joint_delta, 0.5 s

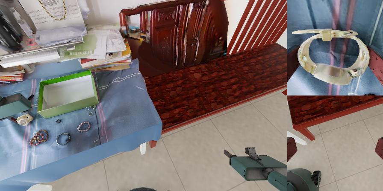R joints 68 -84 70 131 -19 -60 -158, 352 -408 30, 63 3 -77, 2 -100 -2, 86. L joints -7 25 19 -88 -89 67 -49, 521 598 27, 0 0 -100, 43 -90 0, 65. Base. Camera 211 1 653, 58 0 -81, 0 -100 0

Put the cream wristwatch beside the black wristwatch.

L500500500500500500500513 B500500500
